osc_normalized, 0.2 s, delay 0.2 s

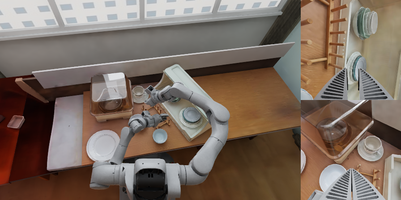R 576 26 253, 35 41 -84, 76 -65 0, 0. L 508 -137 142, 48 -69 -54, 37 -40 84, 27. Camera -164 23 1414, 55 -2 -84, 0 -100 3

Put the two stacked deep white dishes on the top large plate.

[-0.064, -0.069, -0.054, -0.071, -0.022, 0.045, 0.80, -0.030, 0.325, -0.017, 0.048, 0.036, 0.018, 0.52]
